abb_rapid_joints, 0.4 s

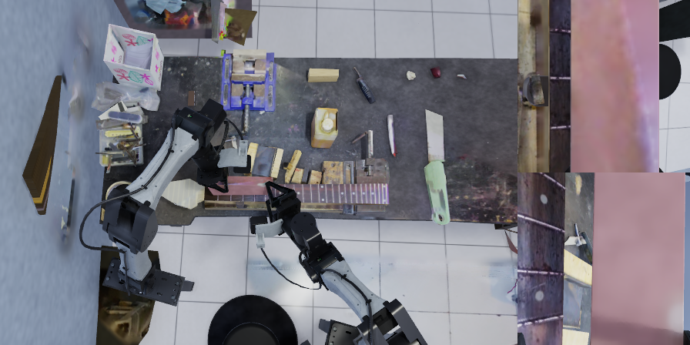R joints 49 93 42 28 -2 -77, 296 36 150, 58 72 -39, 42 14 89, 72. L joints -13 110 96 -88 30 59, 291 156 165, -29 -44 -85, -87 -25 42, 29. Camera 57 -2 1333, 24 7 -97, 27 -96 0
T_ROB_R: MoveAbsJ [48.8,92.5,41.5,28.1,-2.0,-77.0], vmax, fine, tool0;
T_ROB_R: g_MoveTo 72.4;
T_ROB_L: MoveAbsJ [-13.2,110.0,96.3,-87.9,29.9,59.3], vmax, fine, tool0;
T_ROB_L: g_MoveTo 29.2;

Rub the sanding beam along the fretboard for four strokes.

T_ROB_R: MoveAbsJ [49.6,94.4,44.9,28.6,-0.2,-75.8], vmax, fine, tool0;
T_ROB_L: g_MoveTo 0.0;
